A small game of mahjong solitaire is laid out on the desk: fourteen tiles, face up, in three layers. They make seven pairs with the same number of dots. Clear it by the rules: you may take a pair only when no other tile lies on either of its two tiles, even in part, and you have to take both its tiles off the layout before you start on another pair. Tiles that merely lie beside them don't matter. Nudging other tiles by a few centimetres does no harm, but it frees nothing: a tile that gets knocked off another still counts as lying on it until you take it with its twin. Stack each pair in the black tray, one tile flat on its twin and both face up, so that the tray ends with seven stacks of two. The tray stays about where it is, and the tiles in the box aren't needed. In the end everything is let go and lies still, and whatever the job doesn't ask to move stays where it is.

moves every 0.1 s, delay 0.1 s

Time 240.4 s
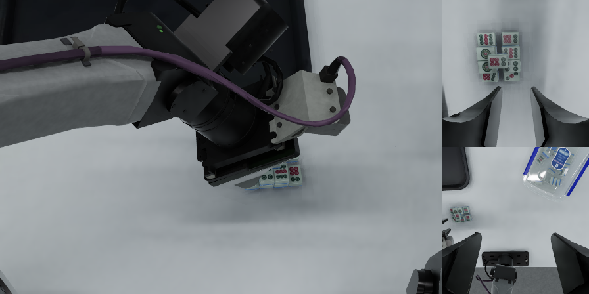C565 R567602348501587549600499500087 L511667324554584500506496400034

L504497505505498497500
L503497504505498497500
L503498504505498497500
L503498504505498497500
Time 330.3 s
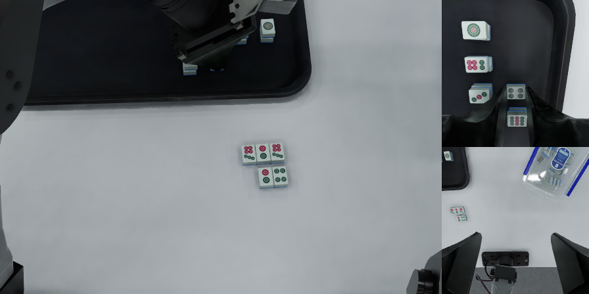C565 R567602348501587549600499500087 L503673366558581505508501400022

L499500498
L498500498
L499500498
hold
L499500499500500501514
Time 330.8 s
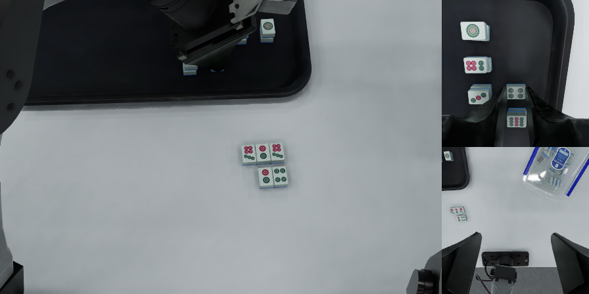C565 R567602348501587549600499500087 L503673366558581505508501400022

L499500499500500501513
L499500499500500501511
hold
hold
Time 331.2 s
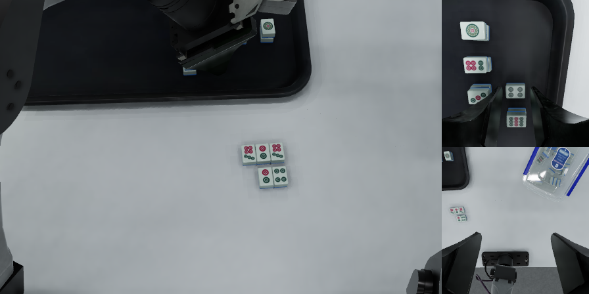C565 R567602348501587549600499500087 L503673366558581505508501400034

hold
L500495500
L500490501
L500479501
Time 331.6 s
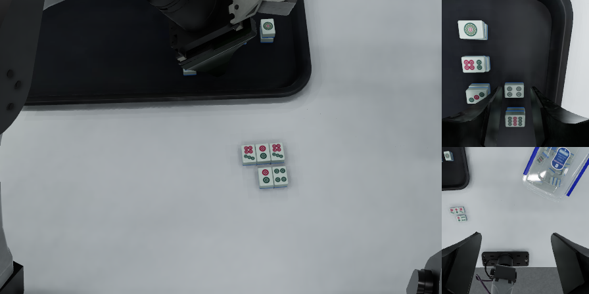C565 R567602348501587549600499500087 L503673365557582504508499400034

L501467503
L509457491503500499500
L516451476504500499500
L520457463504500499500
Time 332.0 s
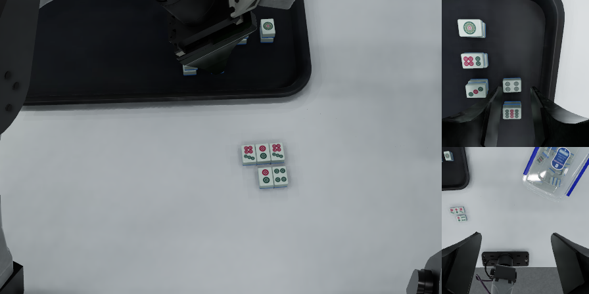C565 R567602348501587549600499500087 L503667363557582503508498400034

L523469456503499499500
L520485455
L512493473501496501500
L514494478503496499500
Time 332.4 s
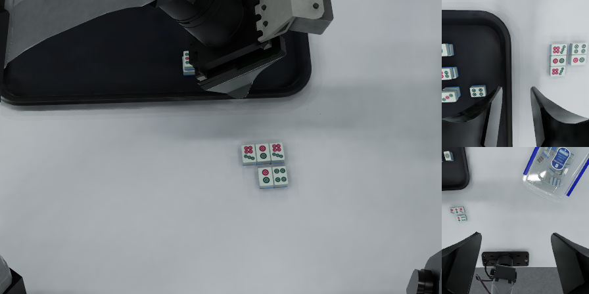C565 R567602348501587549600499500087 L510662347555583499504496400034

L518492480505496497500
L522492472506496497500
L521489482507497496500
L522491484508496495500
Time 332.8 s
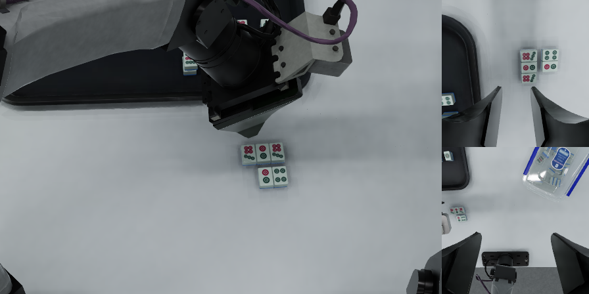C565 R567602348501587549600499500087 L514664335553585497504494400034

L522493486508496495500
L521496484507496495500
L520491490507497494500
L517492497507496493500
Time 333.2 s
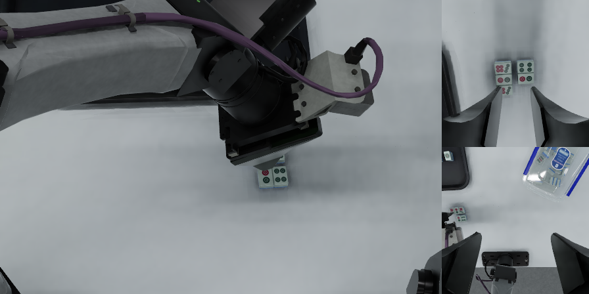C565 R567602348501587549600499500087 L517667328552585497504494400034

L516493500507496493500
L516494498507497494500
L517494498507497494500
L515491502507497494500
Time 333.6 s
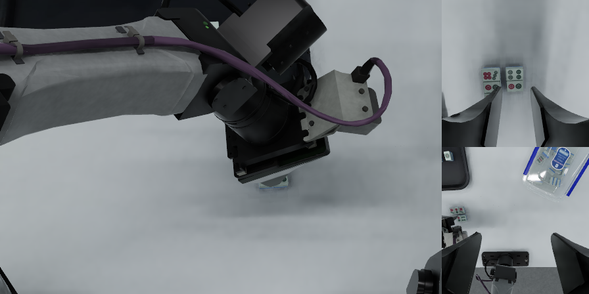C565 R567602348501587549600499500087 L519669325552585499506495400034

L513492505507497494500
L511494507506498494500
L510496507506498494500
L510498507506498494500
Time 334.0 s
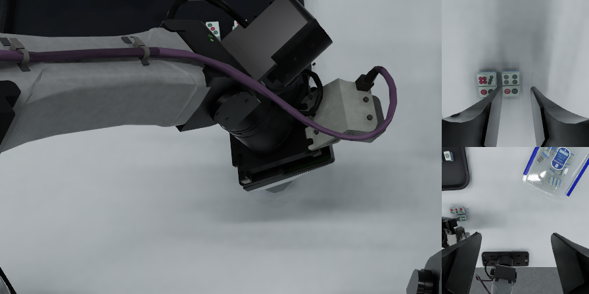C565 R567602348501587549600499500087 L520670325553585500507496400034

L511499507506498494500
L511496507506499495500
L511494507505499495500
L511494507505499495500
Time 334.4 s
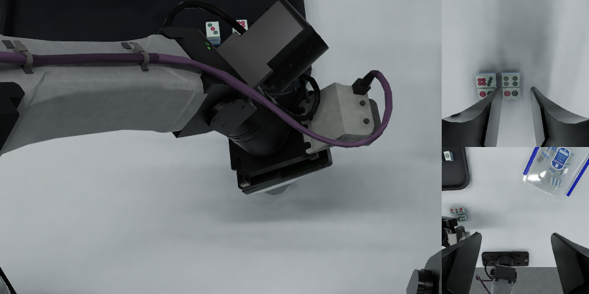C565 R567602348501587549600499500087 L520672325554584501507497400034

L510494507505499495500
L510494506505499496500
L509494506504499496500
L508495505504499497500
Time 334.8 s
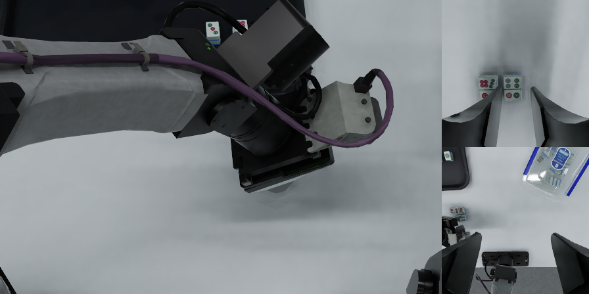C565 R567602348501587549600499500087 L521671325555584503507498400034

L505496504503499497500
L503497503
L501498501
L501497501
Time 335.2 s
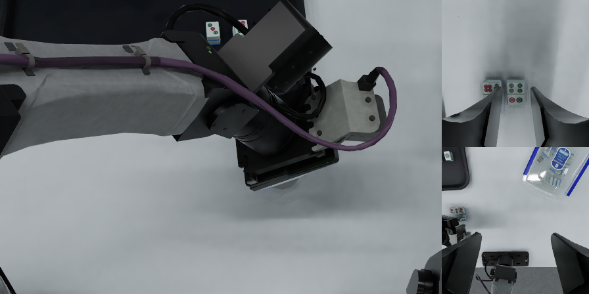C565 R567602348501587549600499500087 L522671326556582505508501400034

L500497500
L500497500
L500497500
L500497500
L500498500
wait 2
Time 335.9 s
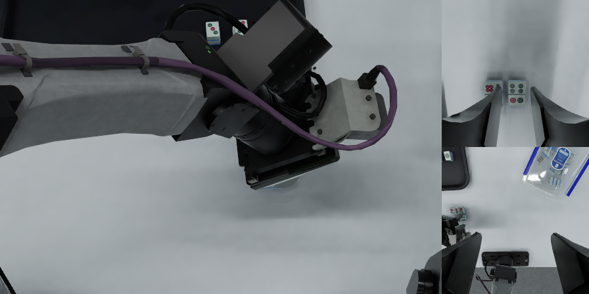C565 R567602348501587549600499500087 L522670327557582506508501400034

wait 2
L500503499500500501493
L500506498500500501493
L499508498500501500495
L499510499
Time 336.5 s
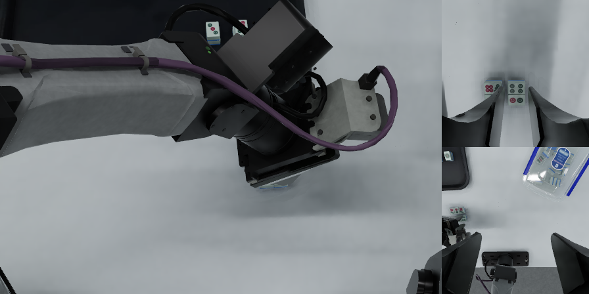C565 R567602348501587549600499500087 L522671326557582505508501400028

L500511500
L502511501
L502510501
L502510501
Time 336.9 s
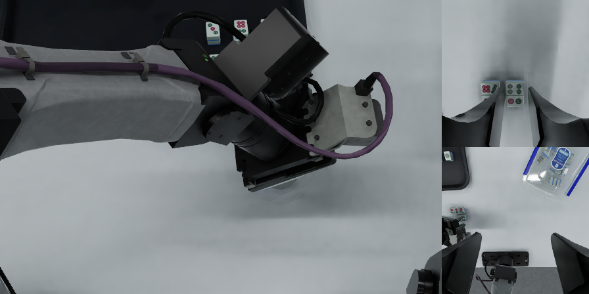C565 R567602348501587549600499500087 L522672326557582506508502400028

L501509501
L501509500
L500509500
L500509500
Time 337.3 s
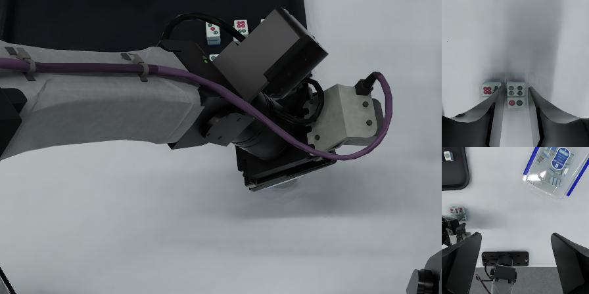C565 R567602348501587549600499500087 L522672326558581507508502400028

L499509499
L499508499
L499504499
hold
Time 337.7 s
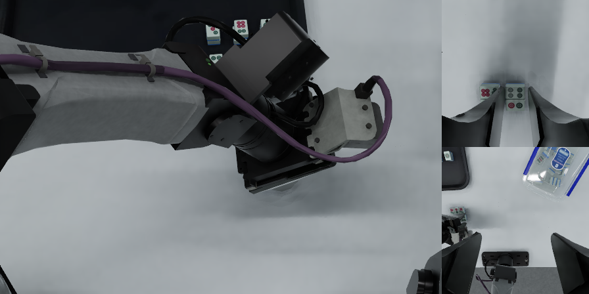C565 R567602348501587549600499500087 L522674326557582506508501400028

hold
hold
L500500500499500500484
L500500500499500500484
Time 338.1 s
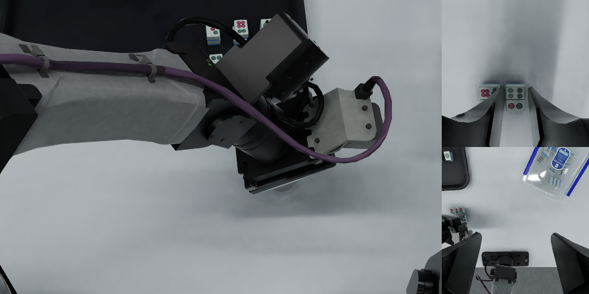C565 R567602348501587549600499500087 L522674326557582506508501400023

L500500500499500500490
L500500499499500500491
L500500499499500500491
hold
L503496499
L505492500
L505482502
L505473505
L498468516
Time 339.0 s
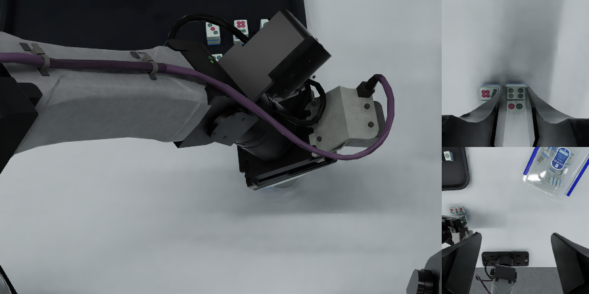C565 R567602348501587549600499500087 L523672327557582505508501400022

L488468526
L481470531
L476475534
L477480533
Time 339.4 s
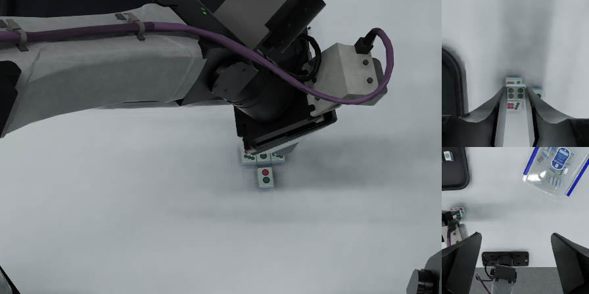C565 R567602348501587549600499500087 L520665337558581506511500401022

L476484533500503502490
L483490521500504502490
L482495521499504502490
L481496524499504502490
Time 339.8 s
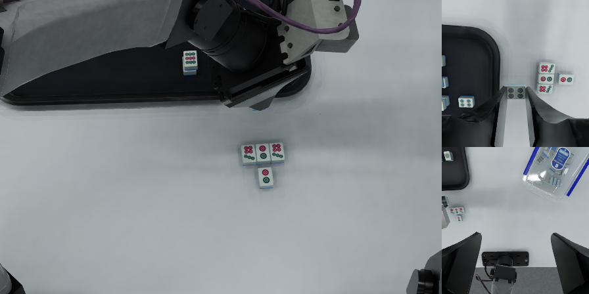C565 R567602348501587549600499500087 L514662346558581507510501401022

L479495533499503501490
L483494525
L484498523
L485500520499503501490
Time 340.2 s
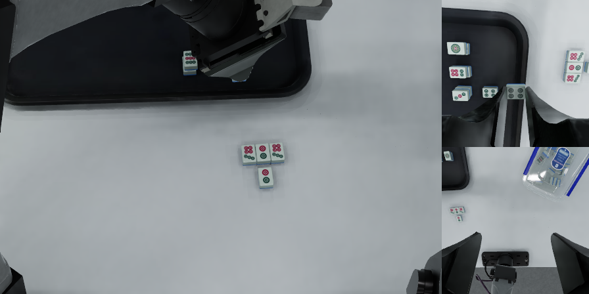C565 R567602348501587549600499500087 L509662357558581508510502401022

L485502523499503501490
L486500517
L490502512
L493504507
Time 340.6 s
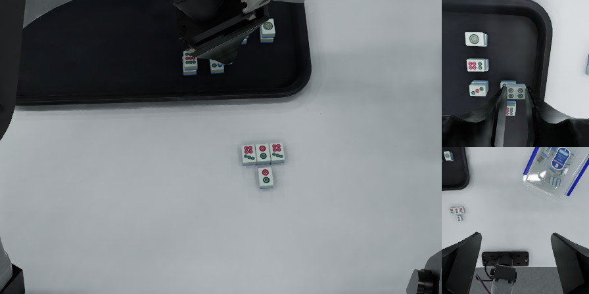C565 R567602348501587549600499500087 L505664363557582507509502400022

L494506508
L493506509
L495501507
L498499505
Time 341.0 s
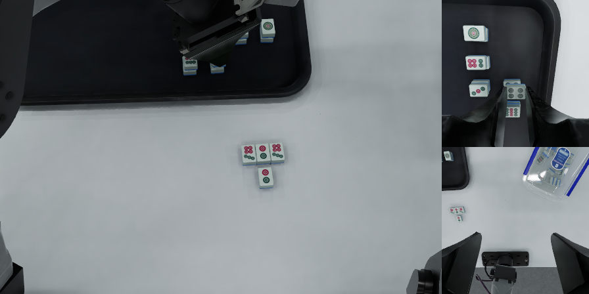C565 R567602348501587549600499500087 L503668365556582505508500400022

L499499504
L500502504
L500504504
L500505504
